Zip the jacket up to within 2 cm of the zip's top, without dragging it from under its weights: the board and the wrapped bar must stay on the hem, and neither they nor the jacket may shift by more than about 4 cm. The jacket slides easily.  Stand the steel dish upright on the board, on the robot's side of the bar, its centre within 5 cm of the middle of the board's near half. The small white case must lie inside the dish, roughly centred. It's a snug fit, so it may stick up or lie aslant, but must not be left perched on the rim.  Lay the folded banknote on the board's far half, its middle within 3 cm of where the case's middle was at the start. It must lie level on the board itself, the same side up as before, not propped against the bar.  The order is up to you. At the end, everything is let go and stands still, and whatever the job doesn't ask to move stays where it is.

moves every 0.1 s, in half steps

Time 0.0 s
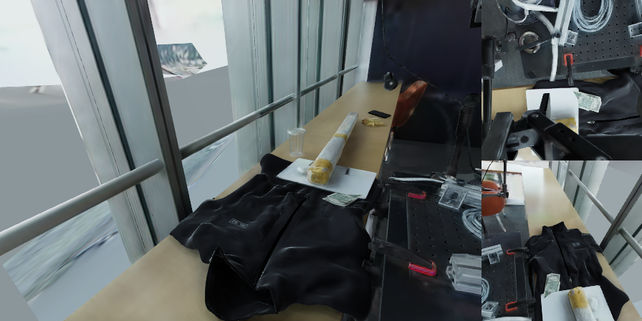C525 R620501384500599489439491421088e687434292

R483524498500512500494
R467550495501522499494
R454566494501530499495
R444578493501536499493
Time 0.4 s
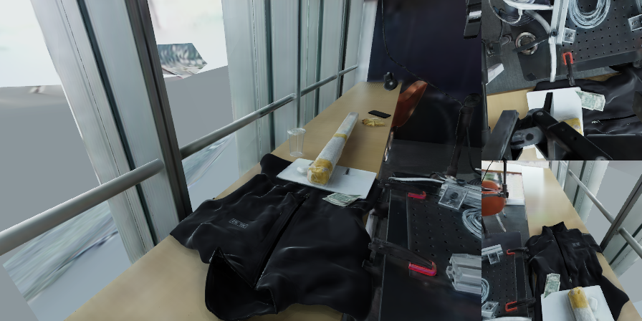C525 R616507384500599489432492427081e685433293

R440580495503540500493
R443576498504540498495
R445576502504540498494
R444576506503540500494
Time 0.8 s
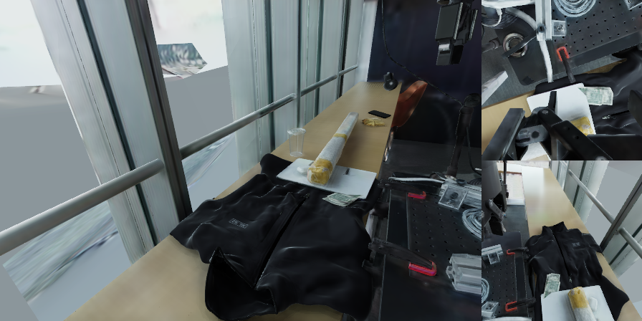C525 R607519383499600491420494440071e681431296

R444574509503540500494
R443576513501538499495
R440576516501538499495
R437578519501538499500
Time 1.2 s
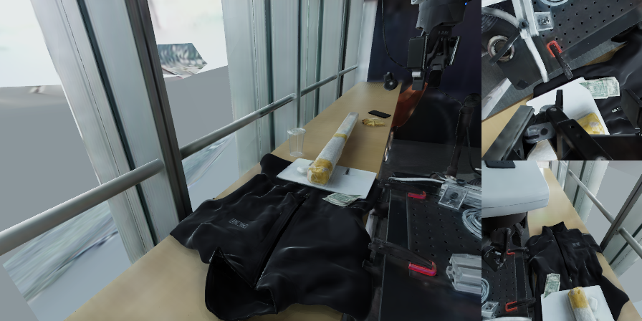C525 R599530384498600492411495455063e673427301

R453556517501528499500
R453556520501528499495
R449558524501530499495
R441564528503534500500
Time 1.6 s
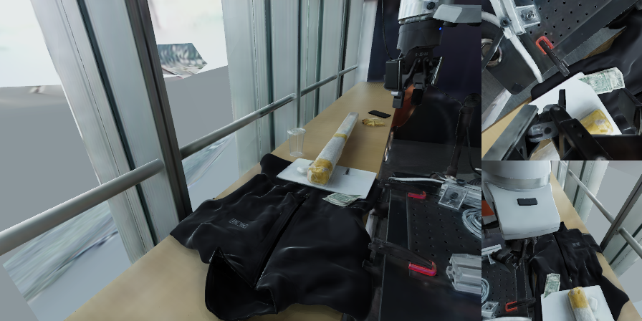C525 R592539386498600494406496467058e665423308

R453550523500528500500
R449554524500528500495
R442556529500530500495
R433562534501534499500
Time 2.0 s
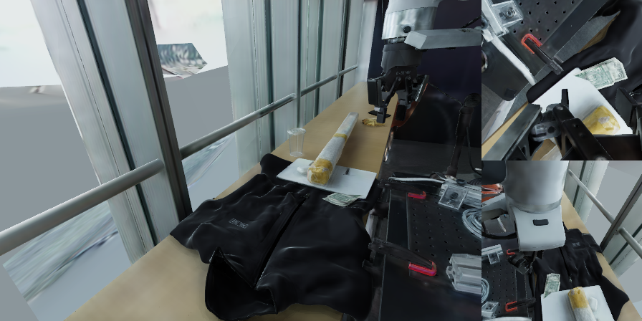C525 R586548388498600495402497479053e656422315

R446548527500526500500
R442554529499528499495
R438556531500530500495
R431564532501534499500
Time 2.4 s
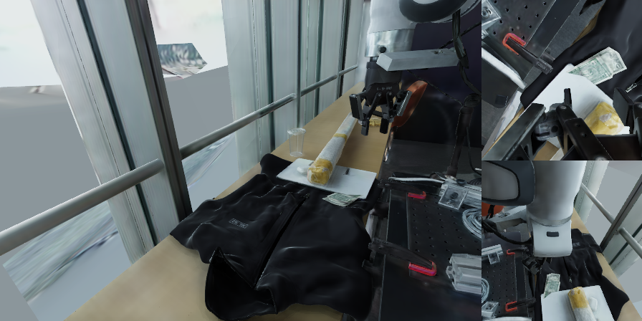C525 R580555391498600496400498490048e648421323

R442550526500526500500
R442556526500528500495
R438560531500530500495
R430566531500534500500
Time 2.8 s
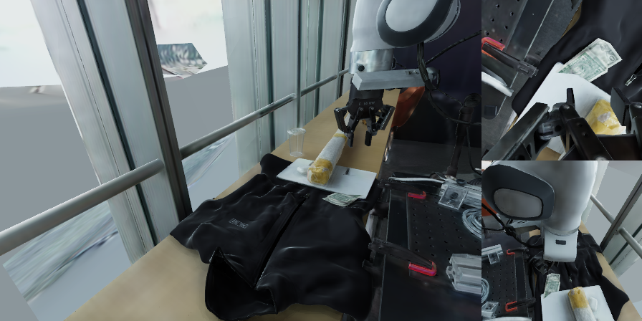C525 R572564394499600497400499505043e637424332

R442552526500526500500
R439556526501526499494
R435560528503530500494
R428566530503532500500
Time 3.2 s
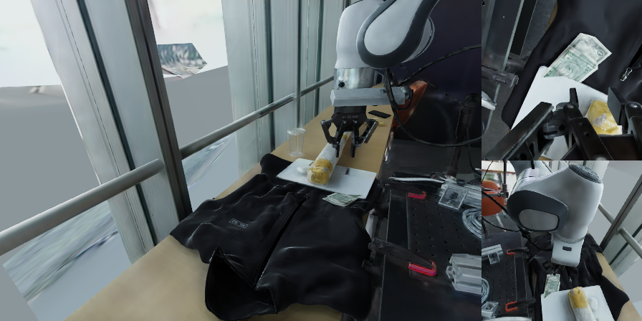C525 R564573397498600497402499519037e628428340

R443552525501524499500
R442558526503524497495
R438560531504528498495
R435564534505530497500
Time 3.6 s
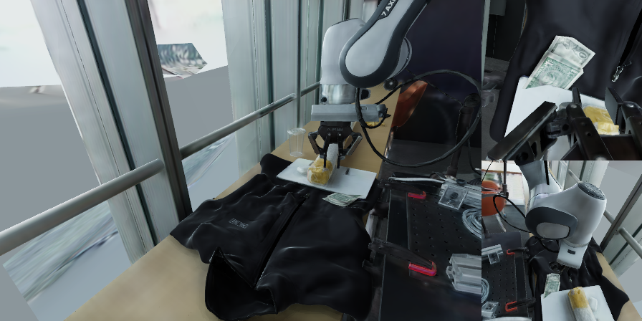C525 R557581399498600497405499532032e620433347

R447554530505524497500
R452550530505520497495
R458542529504518498495
R462536528504518498500
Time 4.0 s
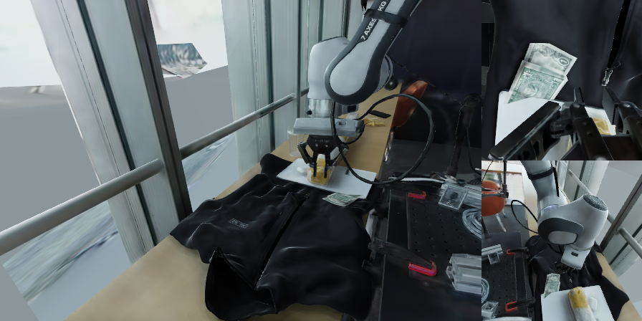C525 R551588401499600498409500541027e613438351

R466530526504516498500
R470524524504514498500
R473520521504512498500
R476516518504510498500
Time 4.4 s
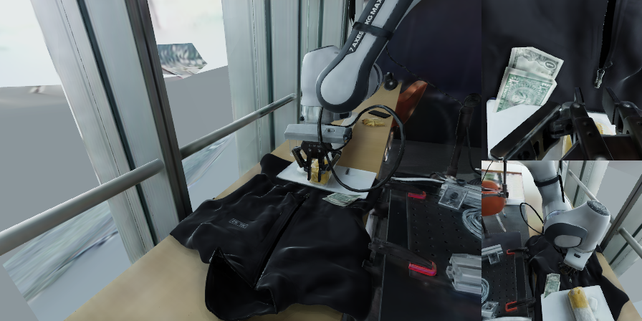C525 R547593403500600498412501547027e609442353

R477514517504508498500
R478514515504508498500
R480514514503508500500
R485510514503508500500
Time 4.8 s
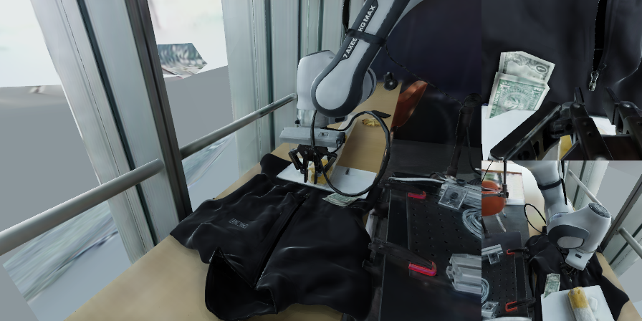C525 R545595404500600498413501549027e606444354

R489506512503506500500
R491502510
R491498510
R492498509
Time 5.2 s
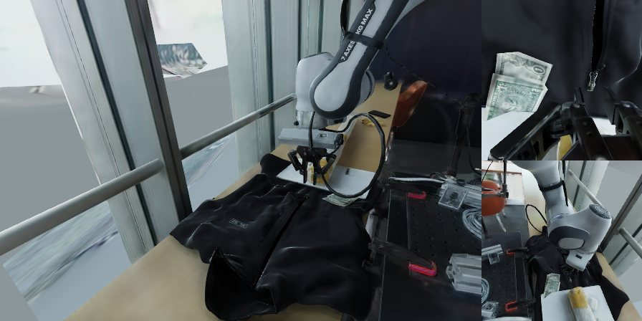C525 R545596404500600499414501550027e606445355

R492498509
R493498507
R496500504
hold
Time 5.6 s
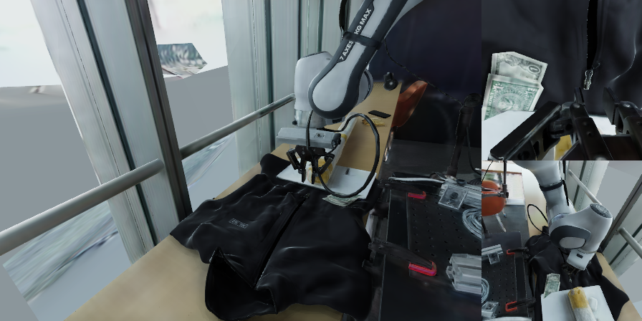C525 R544595405500600499414500551027e605445354

hold
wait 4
R499522499
R496542499
R496554499
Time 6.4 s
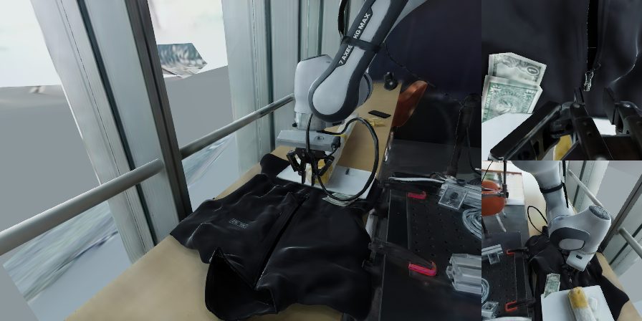C525 R544598405500600500414500551027e604447355

R494558500
R493546502
R493536502
R493526502
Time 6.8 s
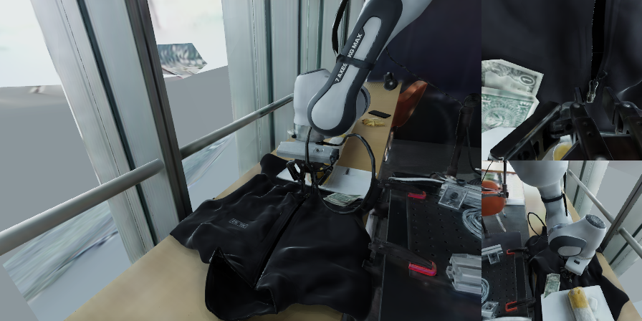C525 R544605405501600500414500551027e601451357

R493522502
R494520500
R496514499
R496514499
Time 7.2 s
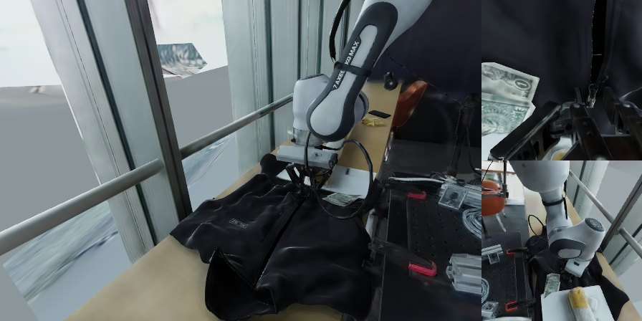C525 R543608406501600500414500551027e599454358

R496516499
R496514499
R497512497
R497506497
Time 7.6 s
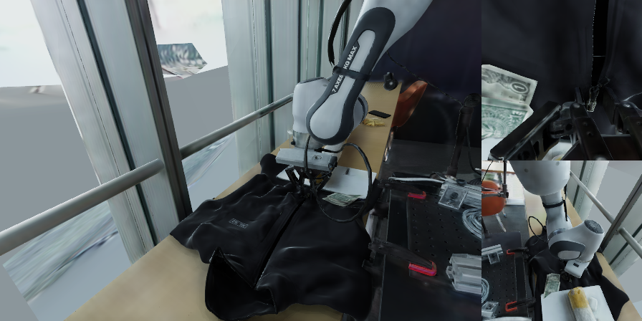C525 R543610406501600500414500551027e599455359

R497502497
R497500497
hold
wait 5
R499500499500502500474
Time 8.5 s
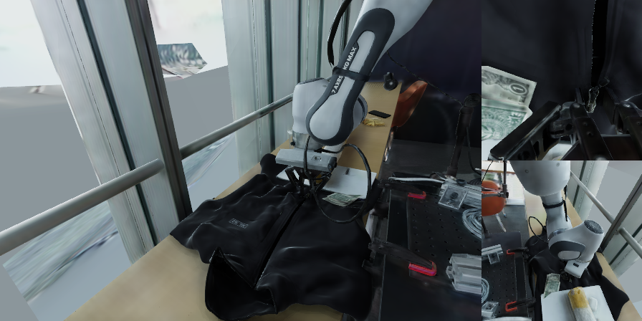C525 R543610406500600500414500551025e598455359

R499500499500502500474
R499500499500500500477
R500500500500500500488
R500500500500500500489
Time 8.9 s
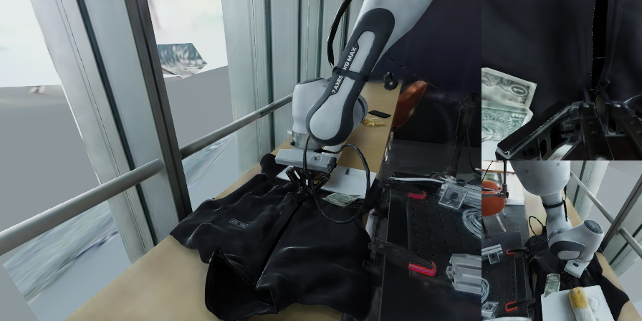C525 R543610405501600500415500552012e598455359

R500500500500500500489
R500500500500500500489
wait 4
R492500488
R484498475
R470498449
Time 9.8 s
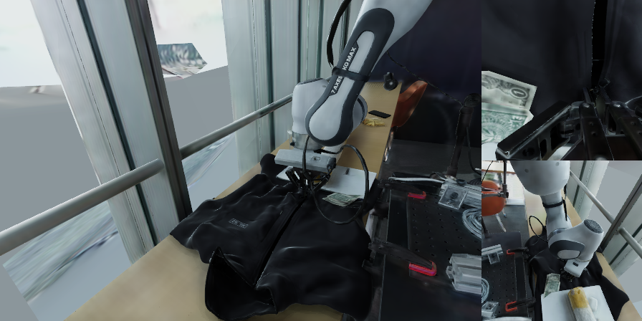C525 R543610405501600500415500552012e598455358

R456496426
R500500500
R500500500
R509500516
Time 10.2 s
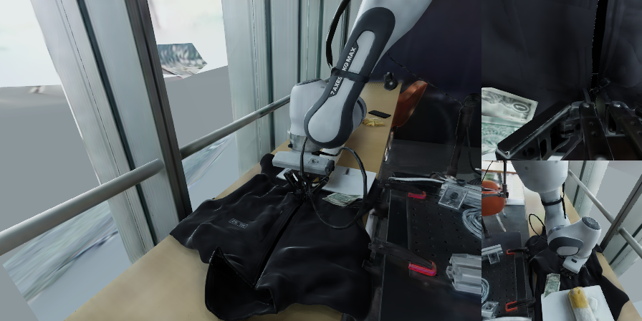C525 R541610402501600500415501553012e597455357

R509500516
R508500512
R505500510
R505500507
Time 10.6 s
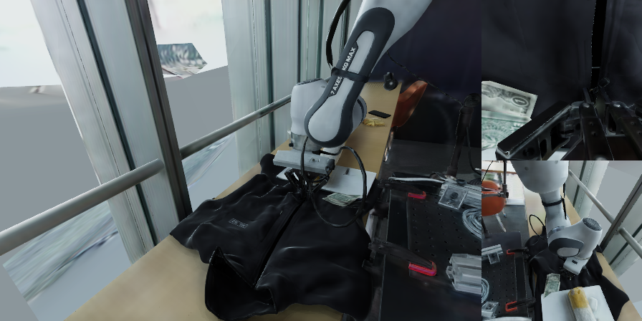C525 R542610404501600501415500553012e597455357

R502500504
hold
hold
R498500496
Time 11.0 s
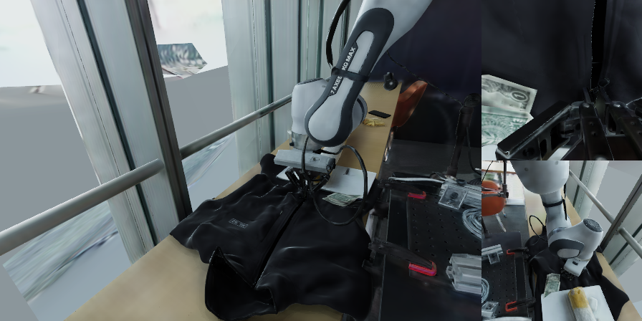C525 R542610404501600500415500553012e597455358

R498500496
R498500496
R498500496
R498500496
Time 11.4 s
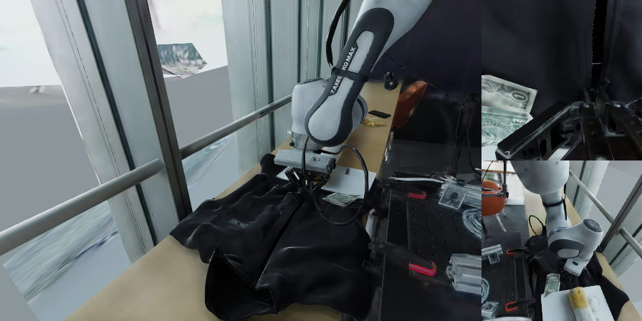C525 R542610404501600500415500552012e598455358

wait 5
R498498496
R494498492
R491496486
R486496480
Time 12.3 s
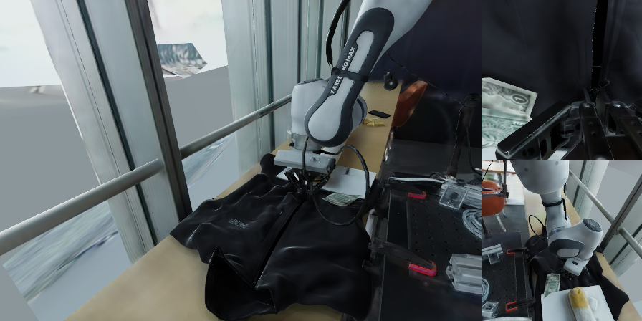C525 R542610403500600500414500552012e597455357

R483496471
R478496464500498500490
R475496459
R473494455
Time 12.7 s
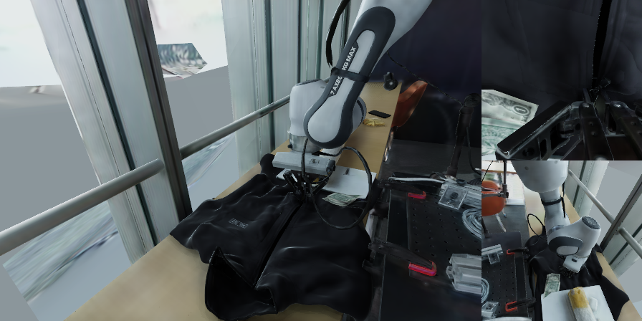C525 R540610400500600499413501550012e597455356

R473494455
R475494459
R478494464
R486494474501506501490
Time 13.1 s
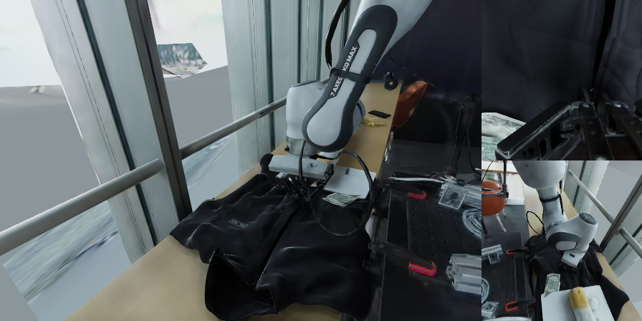C525 R537610395500600499413501549012e595455354

R487494478501506501490
R487494478501506501490
R486494477501506501490
R486494474503506500490
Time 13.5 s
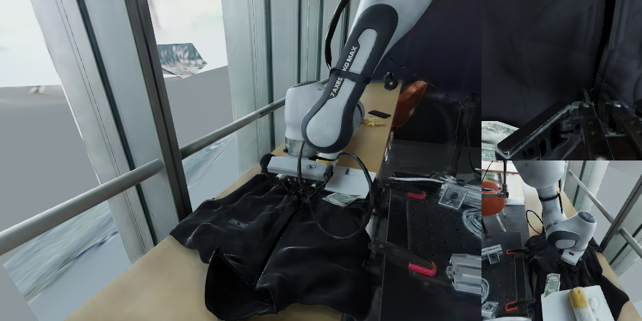C525 R536610393500600499413501548012e595455353

R487494478503506500490
R491494484503506500490
R495494490503508500490
R498494496503508500490
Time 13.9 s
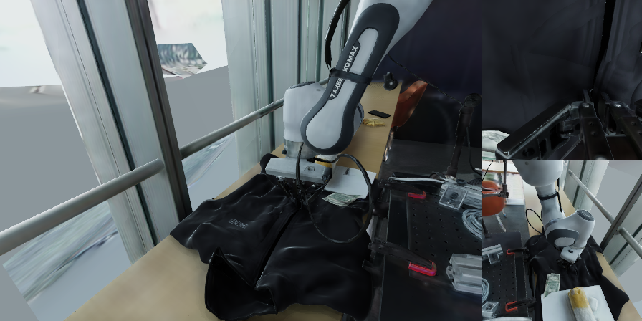C525 R534610391500600499412501548012e594455352

R500494497503508500490
R500494497503508500490
R500494500503506500490
R503494503
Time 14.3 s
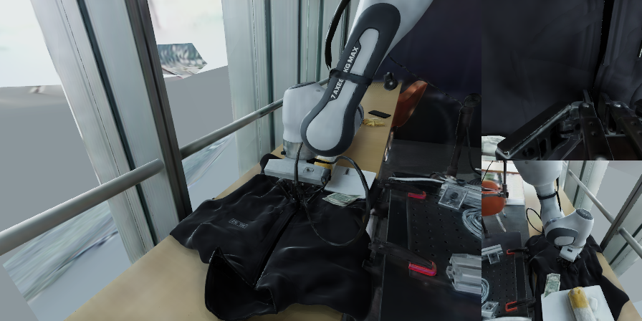C525 R534610390500600500413500550012e594455351

R504494504
R503494505
R503494505
R504496504
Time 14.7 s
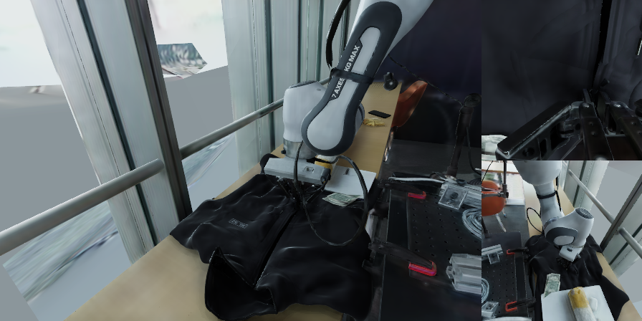C525 R534609391500600500414500551012e594454351

R503498503
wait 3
R495500493
R492500485
R483498471
R475498459
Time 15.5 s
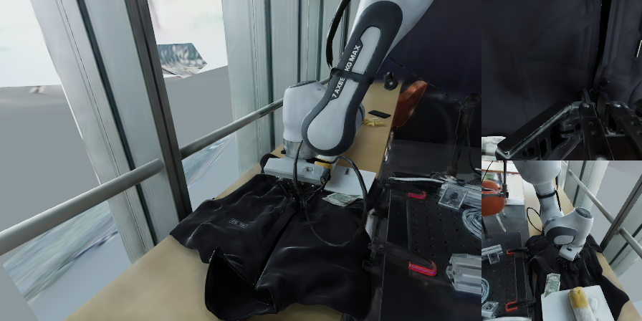C525 R533609390500600500414500551012e594454350

R466498445
R462498437
R456496429
R454496425
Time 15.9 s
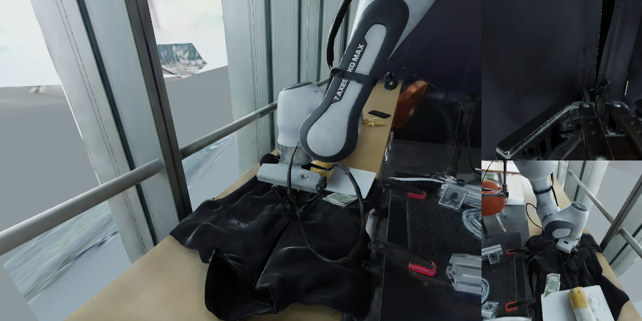C525 R528609381500600501414499551012e592454346

R451496419
R448498417
R448498414
R448498414
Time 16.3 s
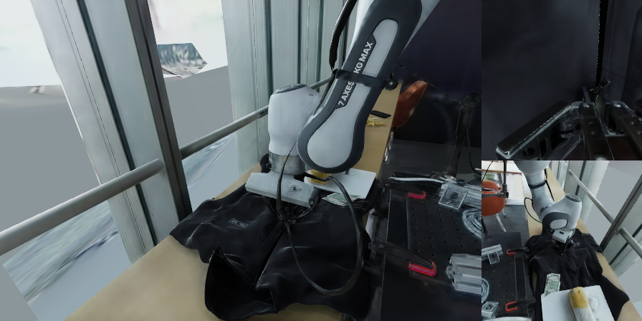C525 R520608369498600501414498551012e589454340

R448500414
R448502414
R448504414497500495490
R447506412497500495490
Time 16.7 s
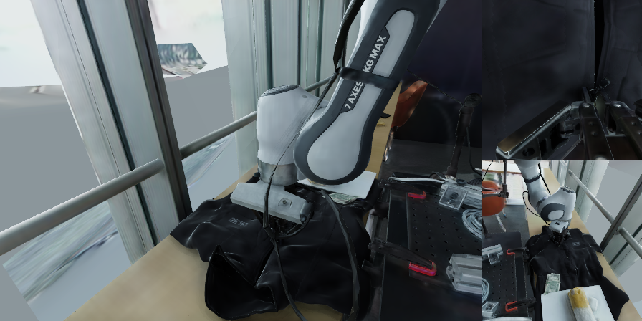C525 R513606356498600501414497551012e588454333

R447510412497500495490
R447512412497500495490
R448512417497500495490
R453514423498500493490
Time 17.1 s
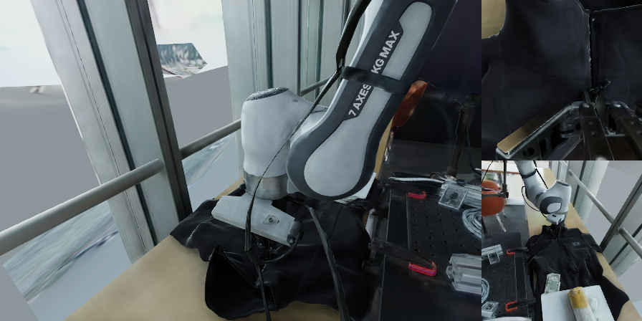C525 R505605343497600501414497551012e586455328

R462514440498500493490
R469516451498500493490
R475516459498500493490
R477516466498500493490
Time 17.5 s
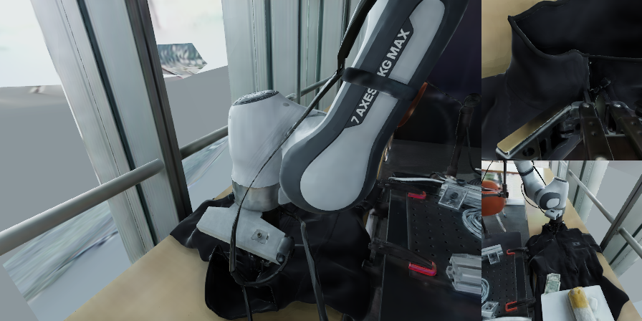C525 R501605336497600501414497551012e584457324

R480516469498500493490
R483516477498500493490
R486516480498500493490
R488516481498500493490
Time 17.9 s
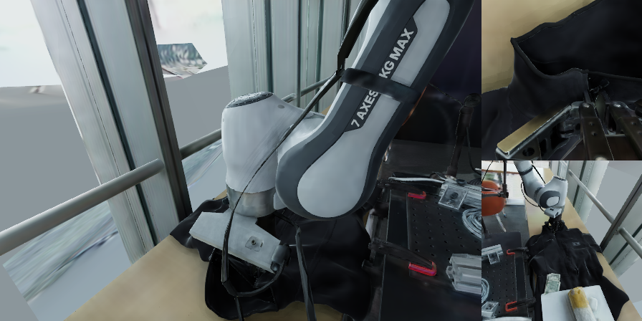C525 R499605333497600501414497551012e584458323

R486516480498500493490
R485516478498500493490
R486516480498500493490
R488516484
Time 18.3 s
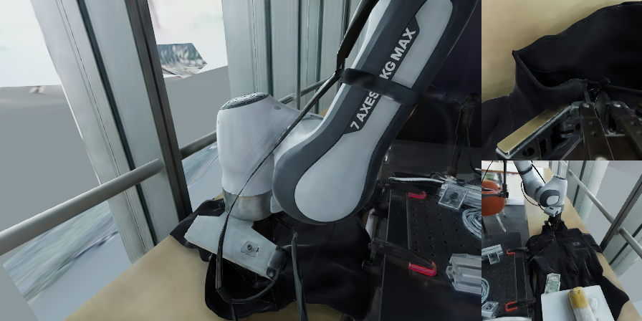C525 R498604331498600501414498551012e583458322

R492516488
R494516492
R495516493
R494516495
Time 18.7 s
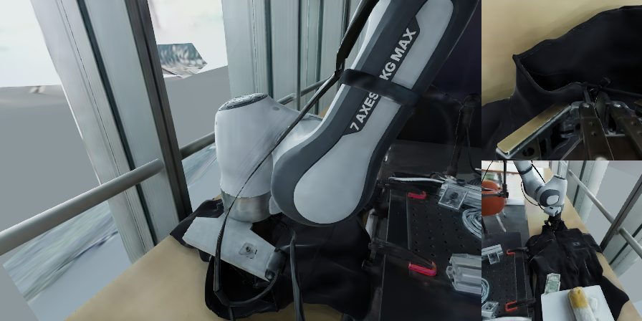C525 R498605330498600501414498551012e583459321

R494516495
R496516496
R496512496
R497508497
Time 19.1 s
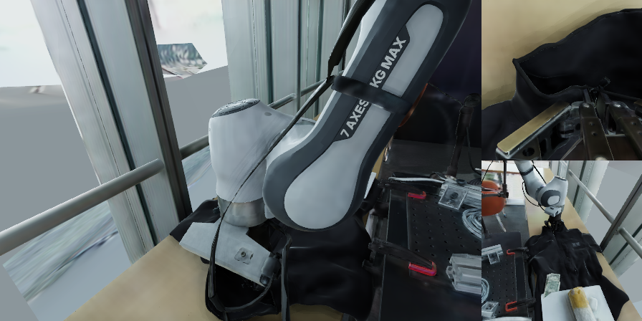C525 R497606330501600500414501552012e582461321

hold
hold
R502502504
R502502504
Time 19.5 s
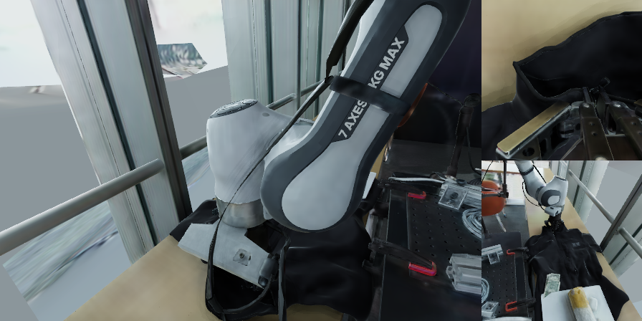C525 R497606329501600500414501552012e581461321

R502502504
R502502504
R502502504
R500500503
